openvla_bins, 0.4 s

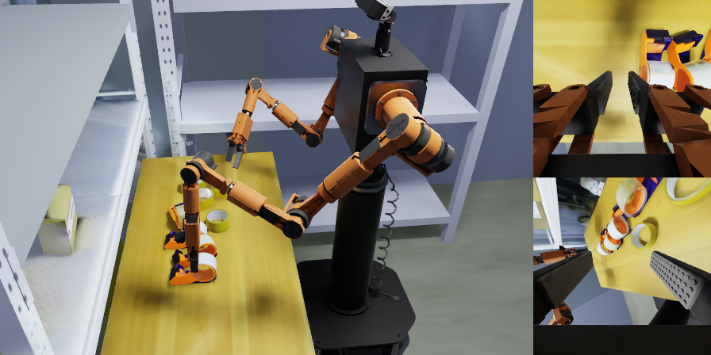R -128 -46 1755, -27 94 -20, 24 26 93, 73. L -217 262 1440, -5 83 55, -9 -56 83, 22. Camera 1173, 0 -83 -56

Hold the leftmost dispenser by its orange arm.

115 170 58 54 158 133 255 98 136 169 128 127 130 84
